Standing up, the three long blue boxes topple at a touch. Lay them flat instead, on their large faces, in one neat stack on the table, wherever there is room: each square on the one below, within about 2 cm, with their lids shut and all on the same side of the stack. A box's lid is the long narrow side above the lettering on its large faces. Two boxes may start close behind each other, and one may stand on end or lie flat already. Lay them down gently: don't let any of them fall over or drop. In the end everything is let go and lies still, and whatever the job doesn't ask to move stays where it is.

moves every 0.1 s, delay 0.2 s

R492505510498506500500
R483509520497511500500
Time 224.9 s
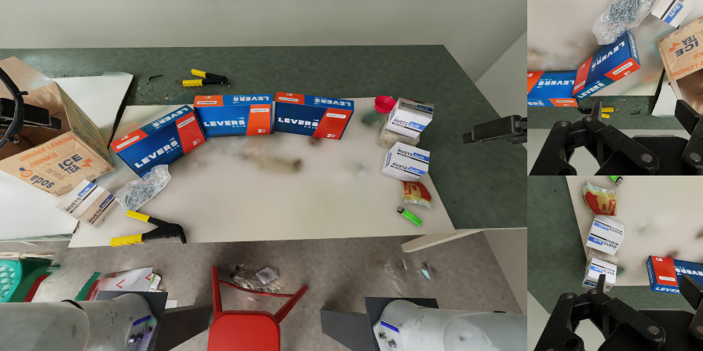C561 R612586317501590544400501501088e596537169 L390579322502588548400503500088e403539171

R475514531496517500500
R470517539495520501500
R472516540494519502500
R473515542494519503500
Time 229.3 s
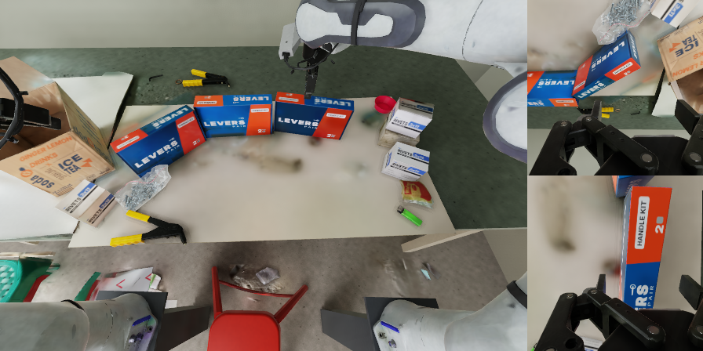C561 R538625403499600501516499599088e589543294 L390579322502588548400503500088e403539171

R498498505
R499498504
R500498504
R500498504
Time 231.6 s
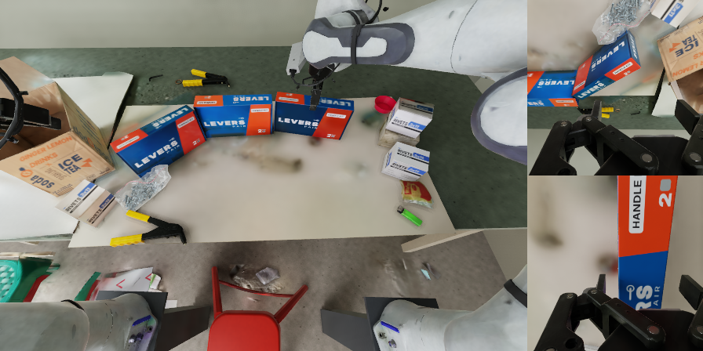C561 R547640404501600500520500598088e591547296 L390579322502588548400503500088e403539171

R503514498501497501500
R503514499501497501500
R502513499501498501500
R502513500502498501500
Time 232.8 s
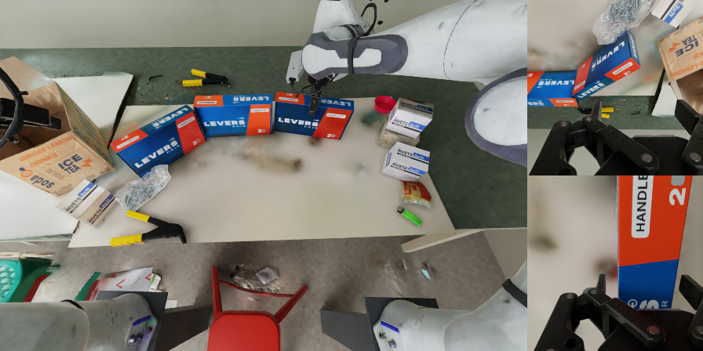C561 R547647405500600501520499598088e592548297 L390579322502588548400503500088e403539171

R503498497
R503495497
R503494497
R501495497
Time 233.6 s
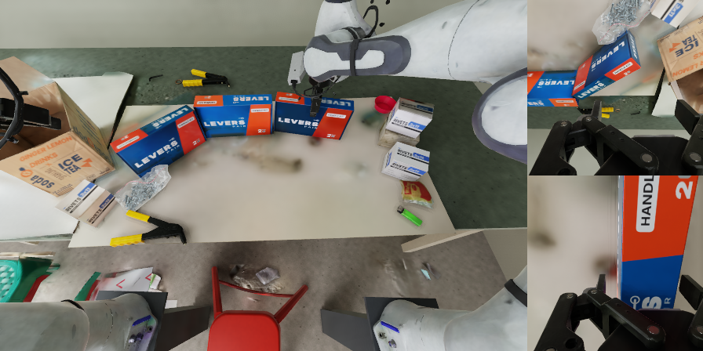C561 R548646404501600502518498598088e592546296 L390579322502588548400503500088e403539171

R498501501
R498501501
R498501501
R498501501
R498501501
R498501501
R498501501
R498501501
R498501501
R498501501499500501460
R498501501499500501460
R499501501499500501460
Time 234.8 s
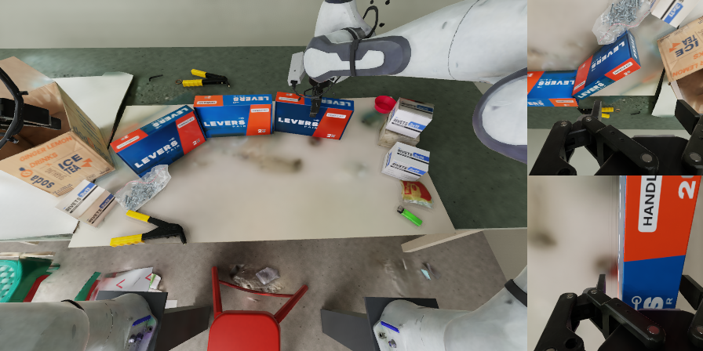C561 R548647404500600502518498598088e592546296 L390579322502588548400503500088e403539171

R499501501499500501460
R499501501500500500460
R499501501500500500460
R499501501500500500460
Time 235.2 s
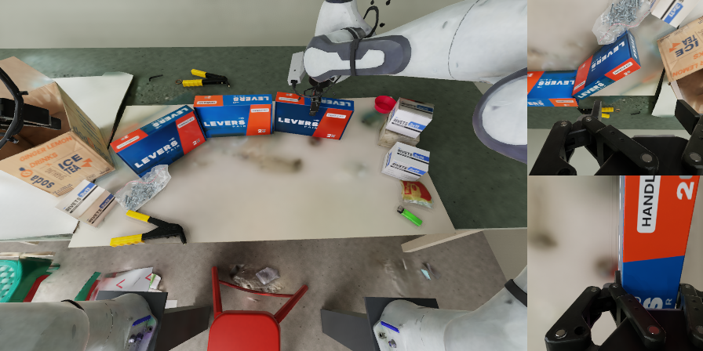C561 R548647404500600501518499598053e592546296 L390579322502588548400503500088e403539171

R499501501500500500460
hold
hold
hold
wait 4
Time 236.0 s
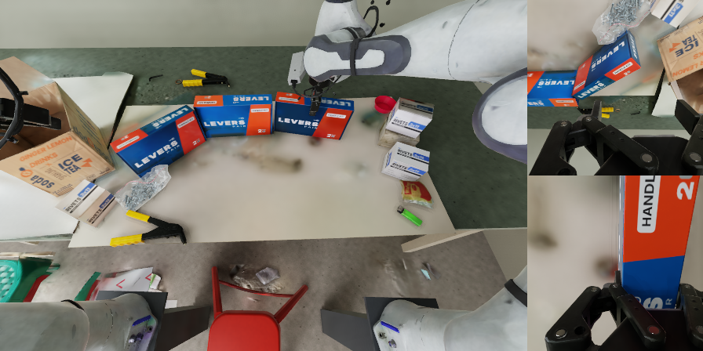C561 R548647404500600501519499598053e592547296 L390579322502588548400503500088e403539171

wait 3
R503489497497494500490
R507476493494489501490
R512469483490482501490
R516462476488478501490
R517458471487476500490
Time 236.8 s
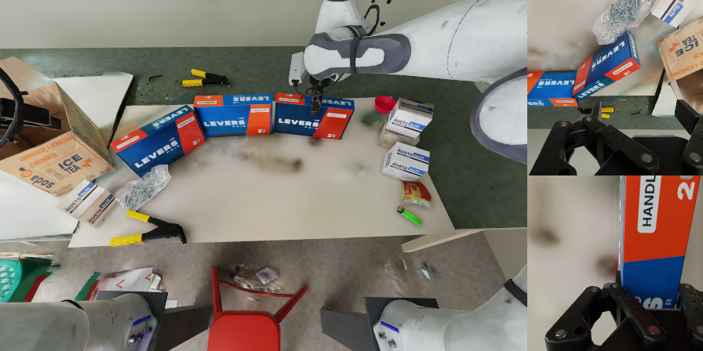C561 R548646402499600496510504599053e593547297 L390579322502588548400503500088e403539171

R515455469488476499490
R511455468488476498490
R508457466488476497490
R506460464488475496490
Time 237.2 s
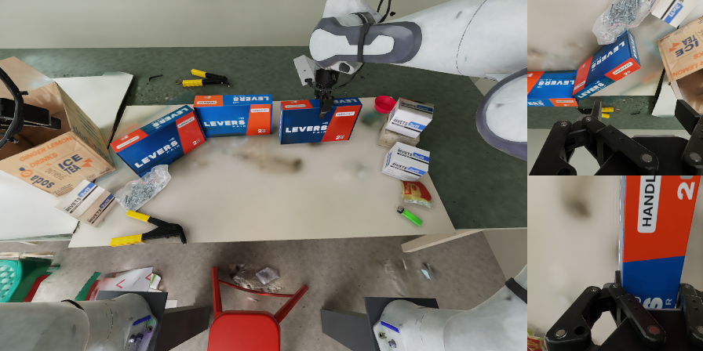C561 R553643393502598481485519597053e594548297 L390579322502588548400503500088e403539171

R506463464489475495490
R505465464490475493490
R506467464491474491490
R506468465491474488490
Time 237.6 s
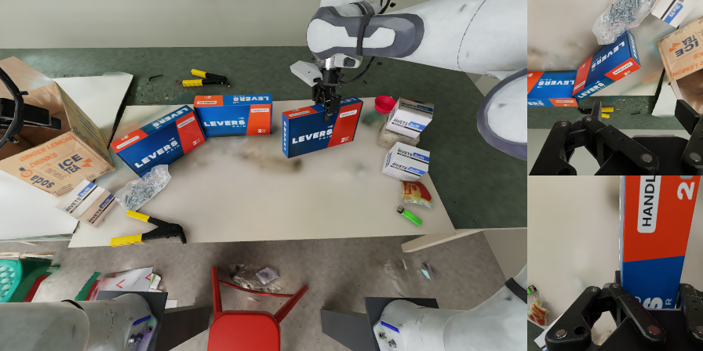C561 R552639383507595469462532587053e592547297 L390579322502588548400503500088e403539171

R507468465492473486490
R506469465493473485490
R505471466494473485490
R504473465494473484490
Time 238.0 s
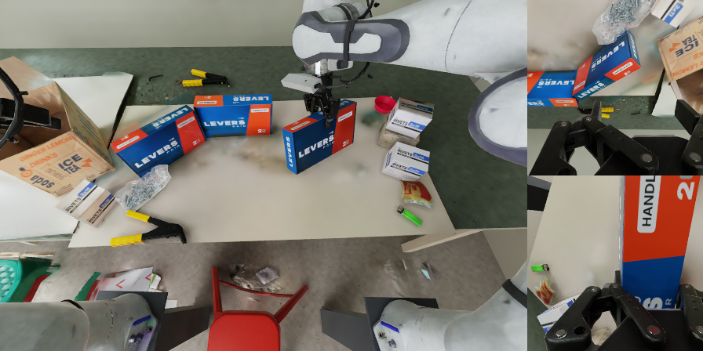C561 R550638373521590462443543570053e588547296 L390579322502588548400503500088e403539171

R505475464494473483490
R505476464495473482490
R505476465496473481490
R504477466497472481490
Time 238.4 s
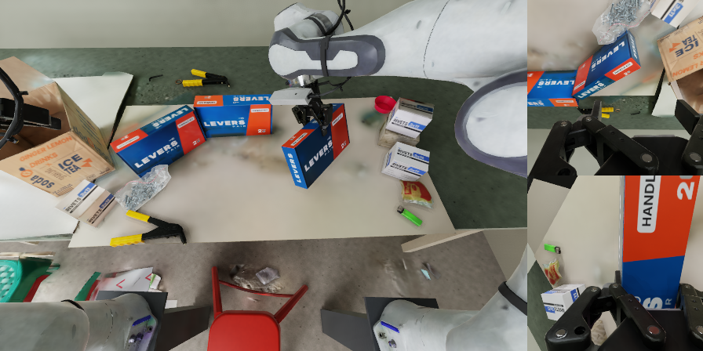C561 R546640363538584462432554550053e582547295 L390579322502588548400503500088e403539171

R504477466498472480490
R503478467499472480490
R502478468500472479490
R503479472501473479490
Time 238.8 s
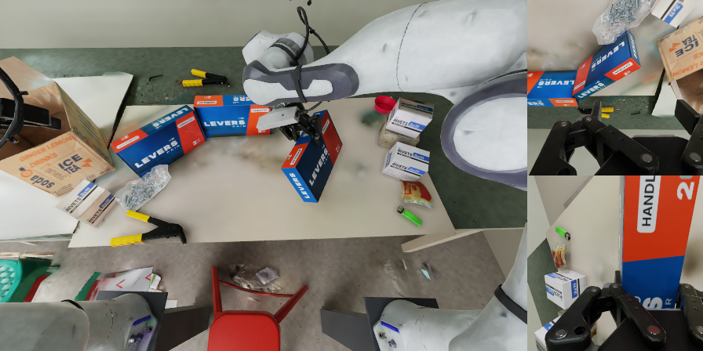C561 R540643354556577469428564528053e575547293 L390579322502588548400503500088e403539171

R505478478503476480490
R508477484503479482490
R513473492504485485490
R516474498504488487490
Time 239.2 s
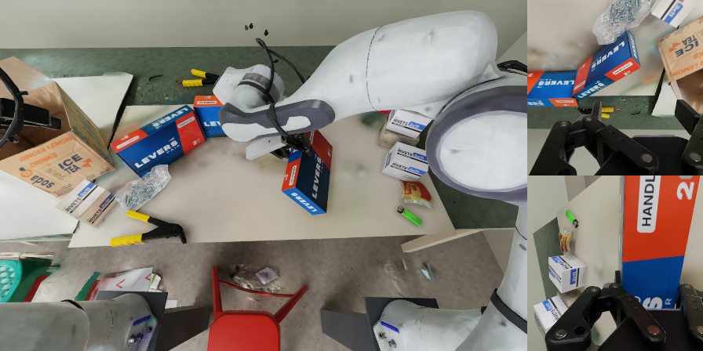C561 R534647345570569482431572510053e568547290 L390579322502588548400503500088e403539171

R517474502505490488490
R518474503505490488490
R516475503505491489490
R514476502505491489490
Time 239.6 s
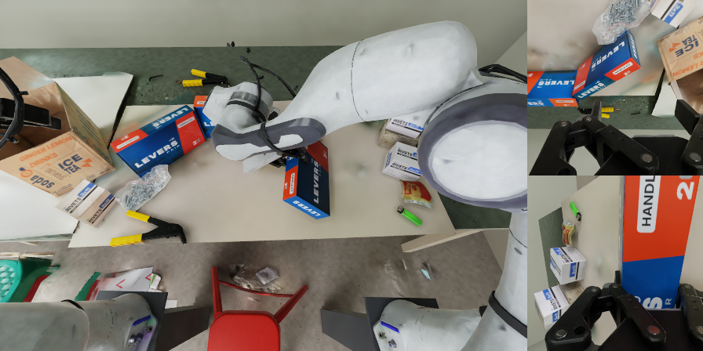C561 R533650342574566487434575504053e565548289 L390579322502588548400503500088e403539171

R513477502505491490490
R512479502505491490490
R512478503505492491490
R512477504505493492490
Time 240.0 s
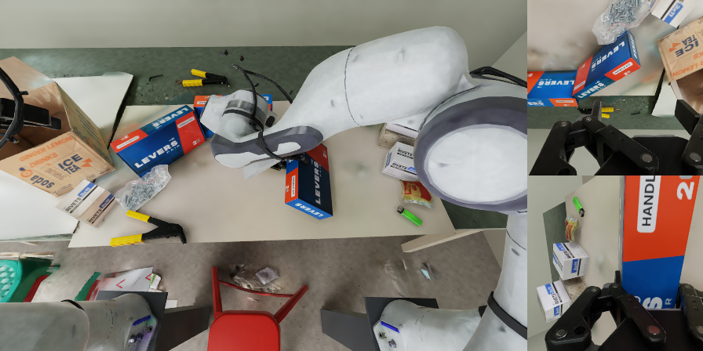C561 R534651341577563491437577501053e564548289 L390579322502588548400503500088e403539171

R512476505505494493490
R512476506505495493490
R512476506505495493490
R512476506505495493490
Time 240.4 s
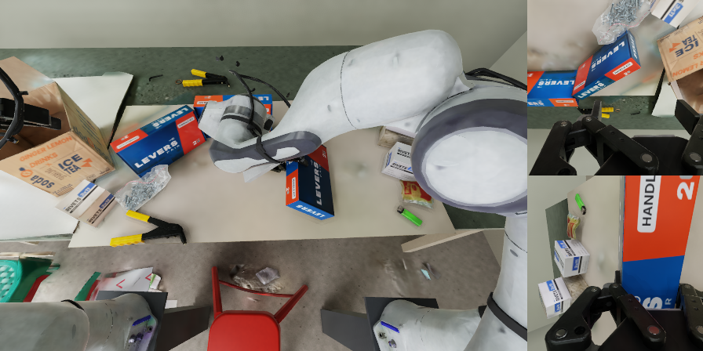C561 R533651341578562492438578500053e564548288 L390579322502588548400503500088e403539171

R512476506504496494490
R512476504503497495490
R510478502503498496490
R508483501502499497490
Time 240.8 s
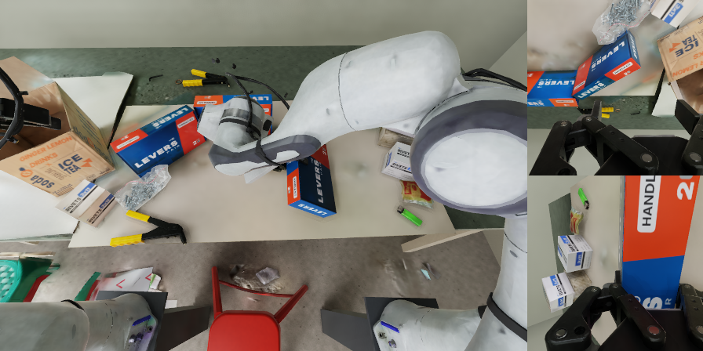C561 R535649342580559496440580500053e563547288 L390579322502588548400503500088e403539171

R505490500
R502497499
R500503499
R499506499
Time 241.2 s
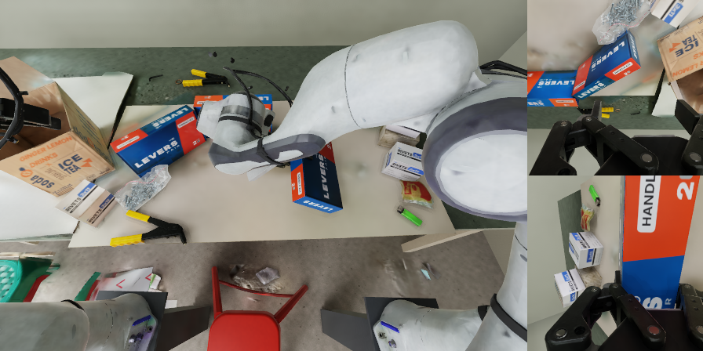C561 R537643343582557499443582501053e564545286 L390579322502588548400503500088e403539171

R498506500
R497505501
R496504501
R496504501
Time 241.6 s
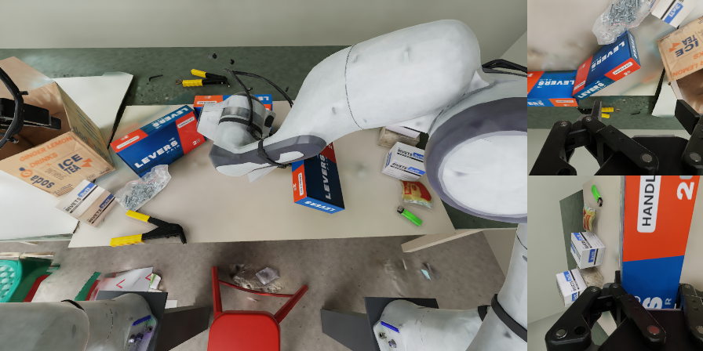C561 R537644342582557499443582501053e564544285 L390579322502588548400503500088e403539171

R496510501
R495515501
R496519501
R496520501
R496518501
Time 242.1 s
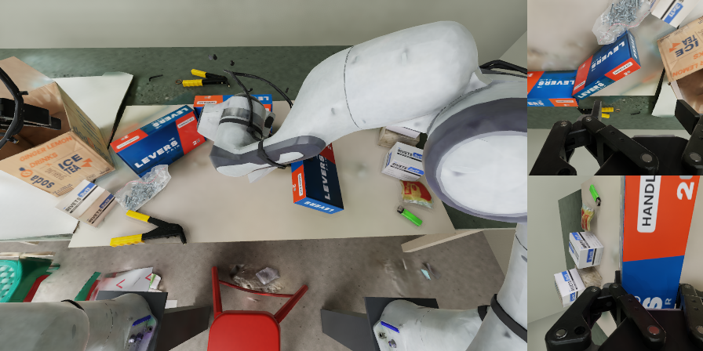C561 R537646342582557499443582500053e563545286 L390579322502588548400503500088e403539171

R496513502
R496510502
R495509503
R495510503
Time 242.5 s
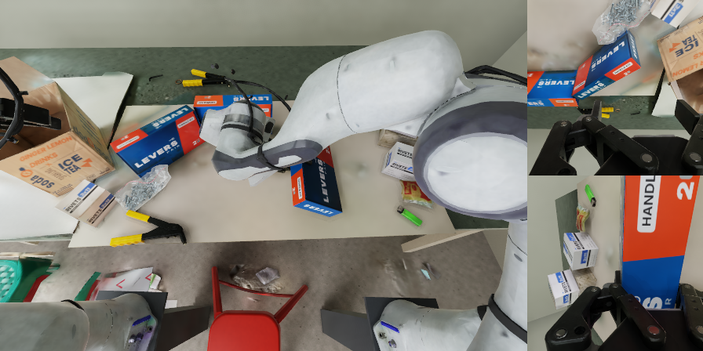C561 R537650342582557498443582498053e563547287 L390579322502588548400503500088e403539171

R495511503
R495510503
R496508504
R496505504
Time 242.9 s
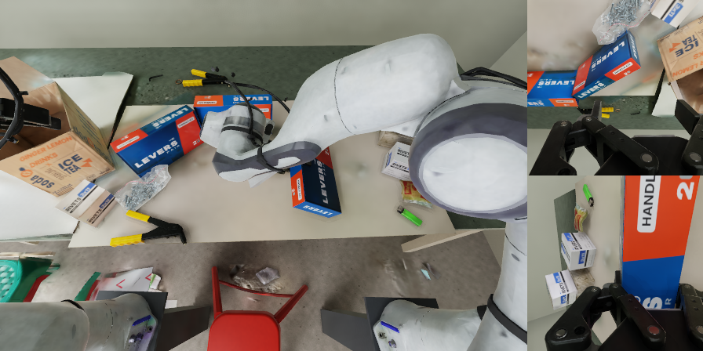C561 R537652342582557498443582498053e562548287 L390579322502588548400503500088e403539171

R496504504
R496503504
R496503504
R497503503
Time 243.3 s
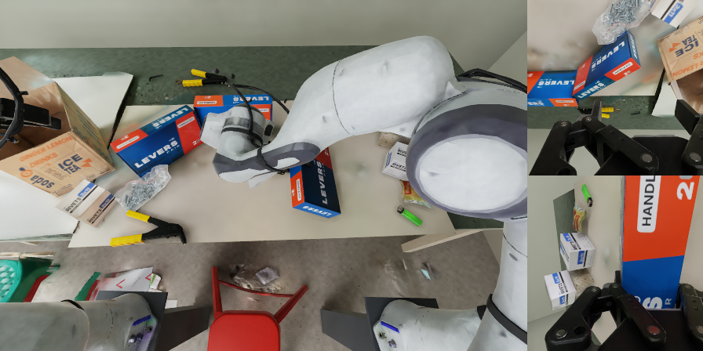C561 R537653342582557498443582499053e562548287 L390579322502588548400503500088e403539171

R498503502
R499502500
hold
hold
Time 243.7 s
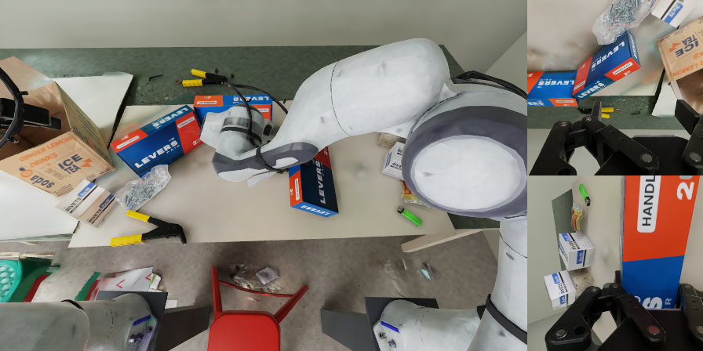C561 R536653343582558498442582501053e562549288 L390579322502588548400503500088e403539171

hold
R500501499500500500535
R500501499500500500535
R500501499500500501535
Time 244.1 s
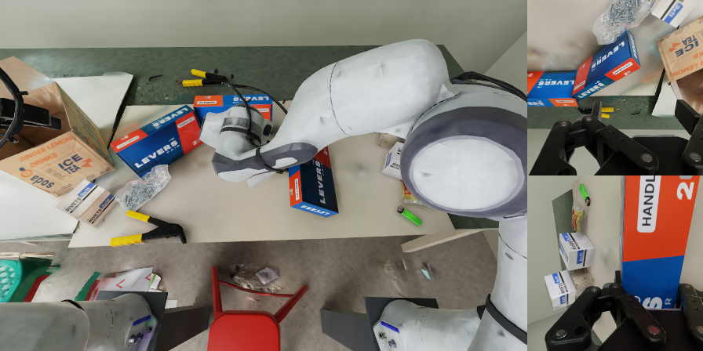C561 R536653343582557498443582501053e561549288 L390579322502588548400503500088e403539171

R499502499500500501529
R499504499499500501515
R499504498
R499504498
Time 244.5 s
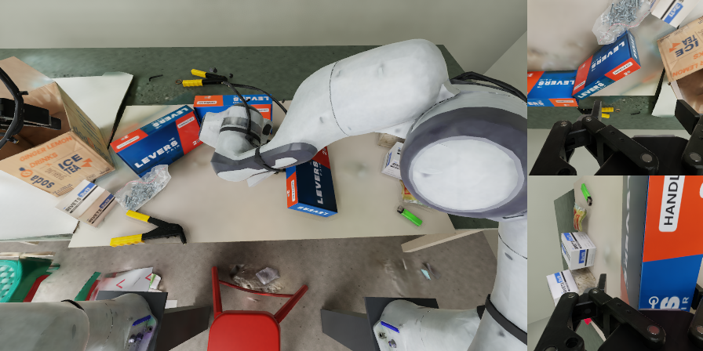C561 R536652343582557499443582501088e561549288 L390579322502588548400503500088e403539171

R499504498
R499504498
R499504498
R499504498
R499504498
R500503498
R493510498
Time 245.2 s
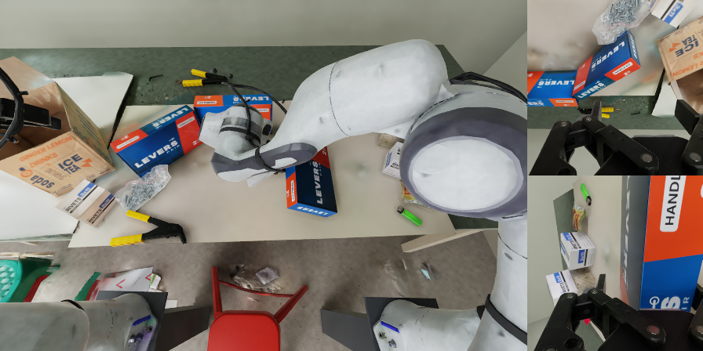C561 R536653343582557499443582501088e561550288 L390579322502588548400503500088e403539171

R485518498
R480525499
R476530500
R479528502
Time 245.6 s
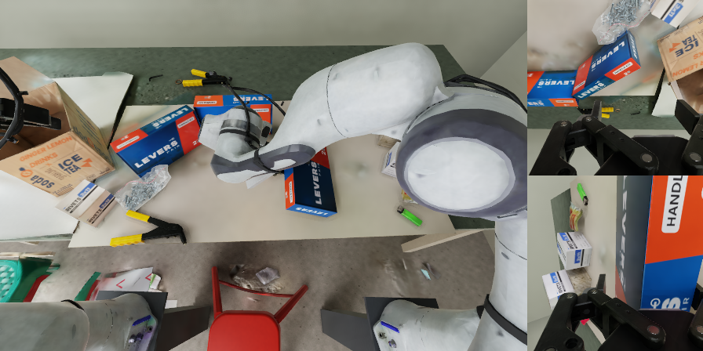C561 R533657342582558499442582499088e560552289 L390579322502588548400503500088e403539171

R483523504
R485513505
R485505506
R485497507
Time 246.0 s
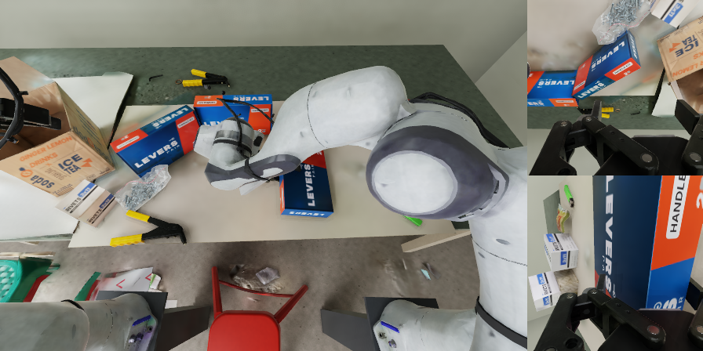C561 R528666341581558498442581498088e555559290 L390579322502588548400503500088e403539171

R485493506503501499500
R483492506502501498500
R481493505
R473489504
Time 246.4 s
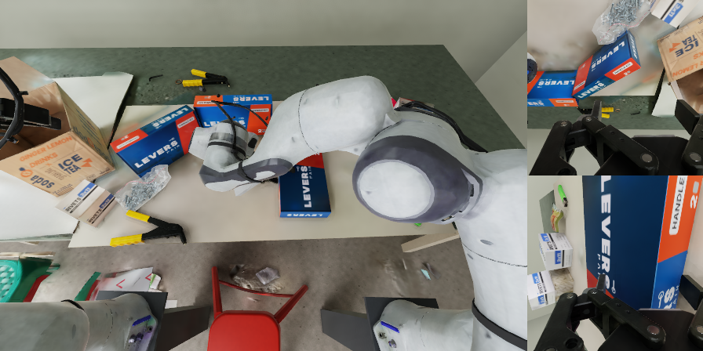C561 R523665342581559498441581499088e552563290 L390579322502588548400503500088e403539171

R467486503
R469471503
R473458502
R479451502
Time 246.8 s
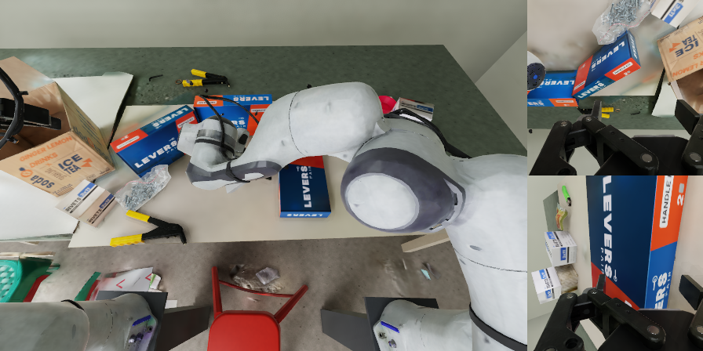C561 R516660343582558500442582501088e548565287 L390579322502588548400503500088e403539171

R483450501
R489465500
R494479499
R498491498
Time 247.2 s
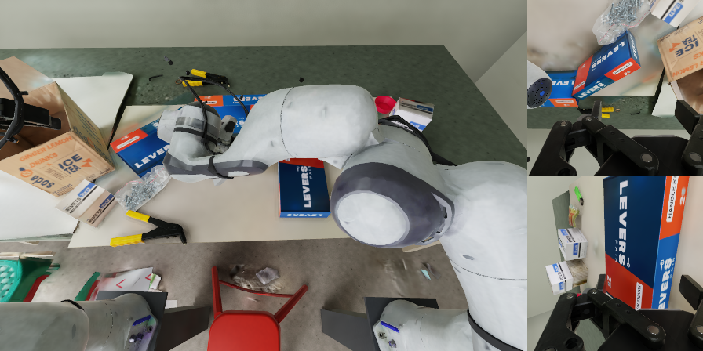C561 R510646344582557500443582501088e545566285 L390579322502588548400503500088e403539171

R501498497
R501499497
R500498498
R499497499
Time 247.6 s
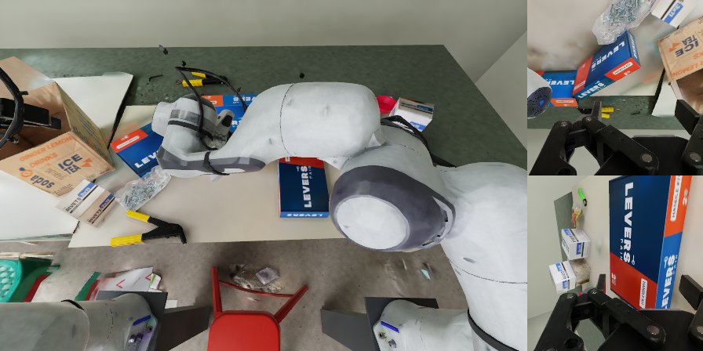C561 R510645343582557498443582501088e544565284 L390579322502588548400503500088e403539171

R499497499
R499497499
hold
hold
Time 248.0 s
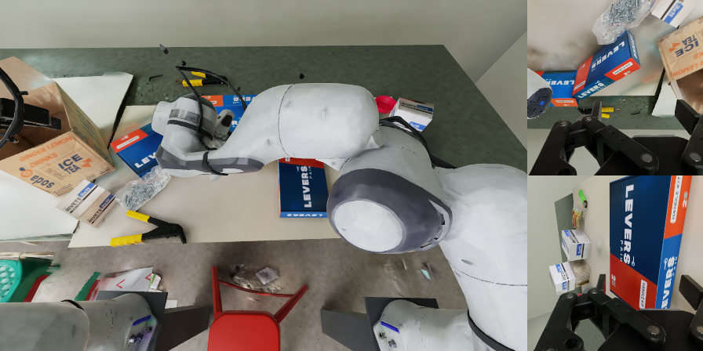C561 R509644343582557498443582500088e543565283 L390579322502588548400503500088e403539171

hold
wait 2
R513494497501499504500 L508505509498505500500
R526487494502497507500 L516510518497510500500
R529485493503497508500 L518511521496511500500
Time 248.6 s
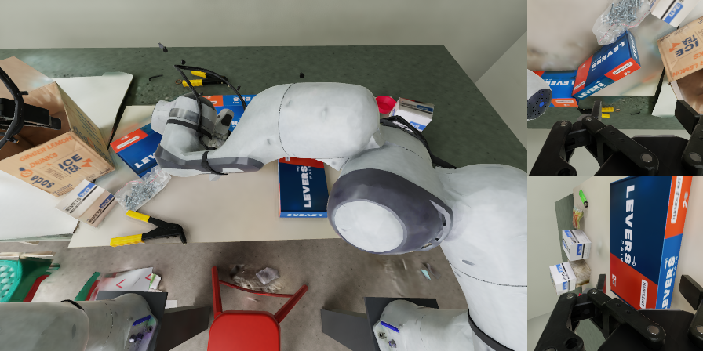C561 R510644343582557498443582500088e545562283 L390579322502588548400503500088e402538172

R538479489504497509500 L523514528495513499500
R543476485505496510500 L525515532494515499500
R546477482506495511500 L527516535494517499500
R539483482506496509500 L522512530495514499500
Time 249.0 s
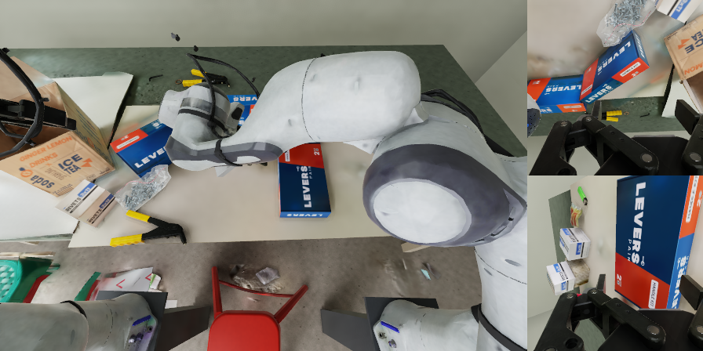C561 R517638343577564500436577499088e554549282 L396583327505589545401501510088e399533177

R540482481506496509500 L523513531494515498500
R540482481506496509500 L524513532494515499500
R541481481507496511500 L527515535494517499500
R534484484506496509500 L522512530495514499500
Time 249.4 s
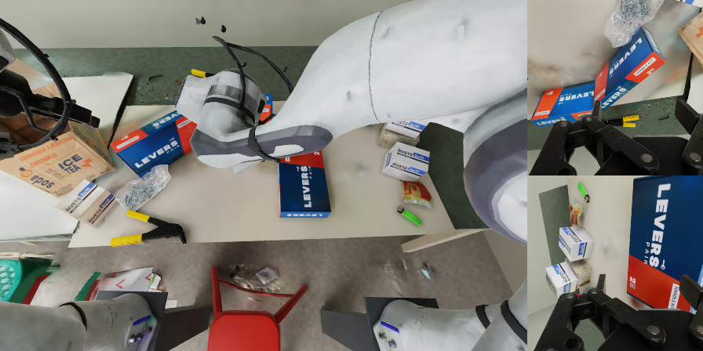C561 R527631340571570504430571500088e566533275 L402587335510591539403501524088e394525188

R536481484506495509500 L523513531495514499500
R537479484505495509500 L524514532495515499500
R540477484505494510500 L527516535495516499500
R533481486505495508500 L522513530495513499500
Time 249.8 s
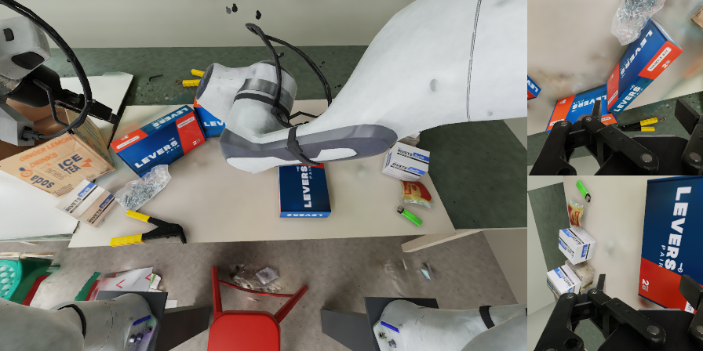C561 R537626337565576509424565502088e576522263 L409592342514593533407501537088e392519200

R535479486506495509500 L523514531495514500500
R536479485506495509500 L524515533495515500500
R540477485506494510500 L527516535495516501500
R535480488506495508500 L522513530496513500500
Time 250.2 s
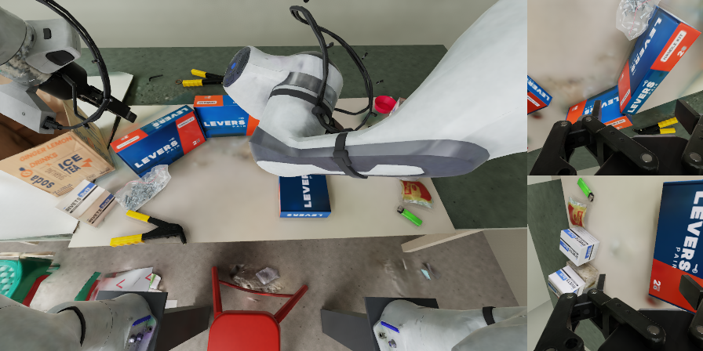C561 R546619334557581513418557502088e583514247 L415596349517595527413501549088e392514213

R536478488506495508500 L523515531495513501500
R537478487507495509500 L524515532495514501500
R539477487507495510500 L526517534495516501500
R533481489506496508500 L522514528495513501500
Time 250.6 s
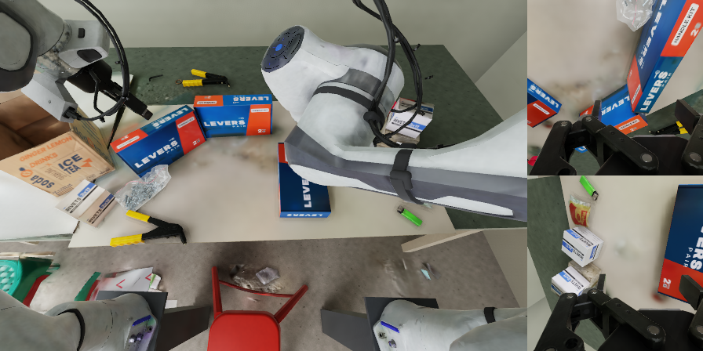C561 R557612331548586518413549501088e589511228 L423601358518596521421501562088e396511227

R535480488507496508500 L522515529495514501500
R535480487507496508500 L523515530495515502500
R538478487507495510500 L526515533495516502500
R531482489506496508500 L521512528495513502500
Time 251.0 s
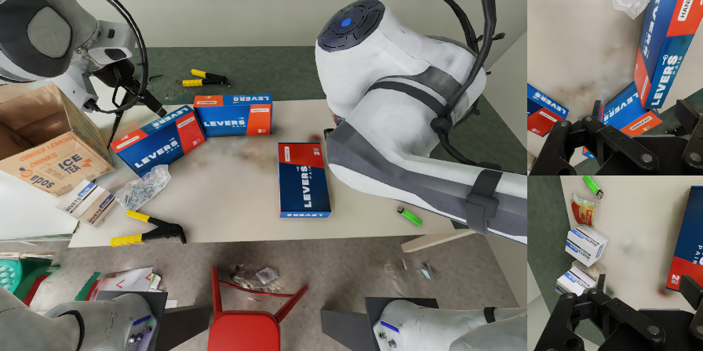C561 R566606329541588521409542502088e594512214 L428606365518597516429501571088e400511238

R532481488507496508500 L523514529495513502500
R531481486507496508500 L524515530495514502500
R535480486508495510500 L526515533495516502500
R528484488507496508500 L522512528496513502500
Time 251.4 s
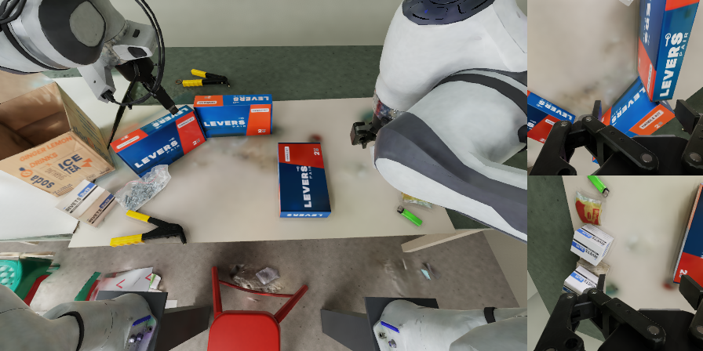C561 R576600327533591525406534502088e599516201 L434610372516598510439502579088e407512249

R530484487507496509500 L523513529496514502500
R530484486508496509500 L525513530496515502500
R535483487508496510500 L528514532496516503500
R528486489507497508500 L524511527496513502500
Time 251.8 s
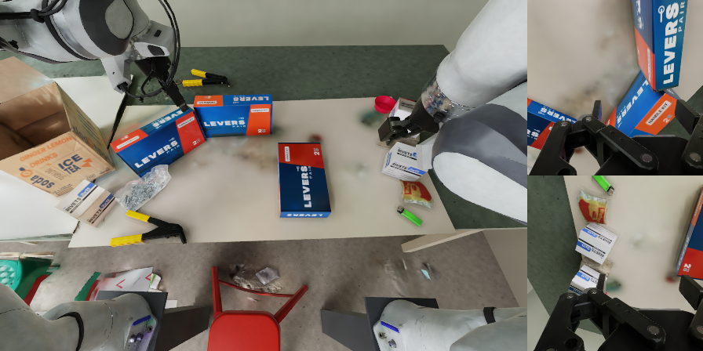C561 R588594324523592530403523502088e605522188 L441614380512599505452502588088e414516261

R529487488508497508500 L526512529496513502500
R531487488508497509500 L526512530496514502500
R537486488509497510500 L528512532496516503500
R531488490508498508500 L523510527497513502500
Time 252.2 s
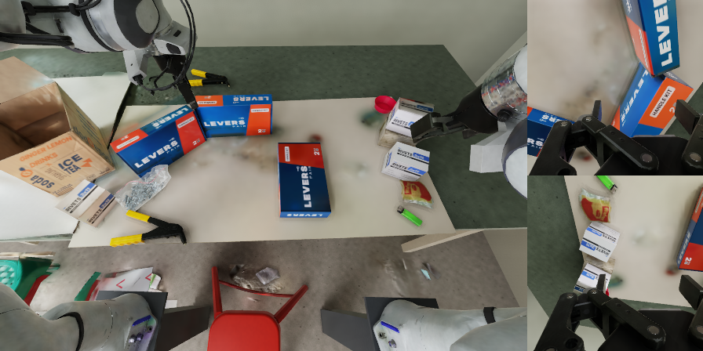C561 R596590321515593534401515502088e609528180 L447617387509600501462502593088e419521269

R531491490508499507500 L524510530497514502500
R527494490508499506500 L523509530497514503500
R526496491507499505500 L522507530497515503500
R524496493507499505500 L519506528497513503500
